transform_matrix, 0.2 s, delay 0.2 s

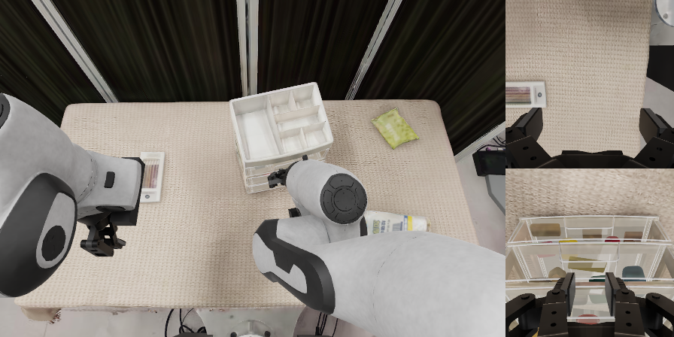R 492 -66 142, 48 13 -86, -26 96 0, 28. L 332 249 302, 0 -2 -100, -100 -2 0, 85. Camera 196 15 854, 39 1 -92, 2 -100 0
right matrix: -0.834 -0.265 0.484 0.492 -0.228 0.964 0.135 -0.066 -0.503 0.002 -0.864 0.142; gripper: 0.028
left matrix: 0.018 -1.000 0.002 0.332 -1.000 -0.018 -0.022 0.249 0.022 -0.002 -1.000 0.302; gripper: 0.085

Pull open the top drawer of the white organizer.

right matrix: -0.833 -0.265 0.485 0.498 -0.230 0.964 0.132 -0.065 -0.503 -0.001 -0.864 0.143
